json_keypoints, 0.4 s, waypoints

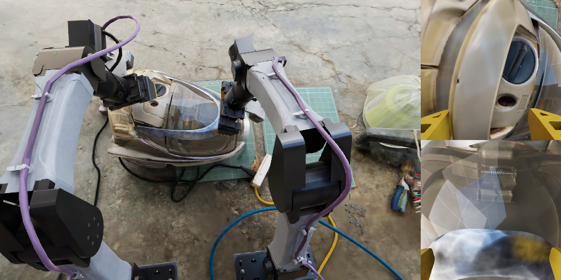R 420 -97 211, 7 29 -95, -98 19 -1, 92. L 447 126 298, 31 -28 -91, 0 -96 29, 57. Camera 104 -21 823, 36 -4 -93, -11 -99 0
{"right": {"points": [411.5, -132.2, 325.2, 474.9, -108.3, 211.4, 364.9, -86.6, 209.9]}, "left": {"points": [410.7, 159.6, 406.8, 447.6, 89.6, 308.8, 447.3, 162.9, 286.3]}}

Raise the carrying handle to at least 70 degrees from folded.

{"right": {"points": [410.0, -135.2, 318.9, 472.3, -110.9, 204.4, 361.4, -89.3, 204.4]}, "left": {"points": [392.8, 113.2, 432.7, 427.5, 34.7, 340.7, 430.3, 105.3, 312.8]}}
